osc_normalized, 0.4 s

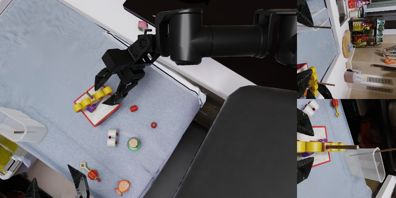R 405 -52 139, 32 69 -65, 91 -43 0, 45. L 367 178 256, 81 -56 -17, -57 -82 0, 84. Camera 176 27 926, 12 -19 -97, -84 -55 0

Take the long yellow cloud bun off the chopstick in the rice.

[0.004, 0.008, 0.006, 0.001, -0.002, -0.013, 1.00, 0.000, 0.000, 0.000, 0.000, 0.000, 0.000, -0.79]
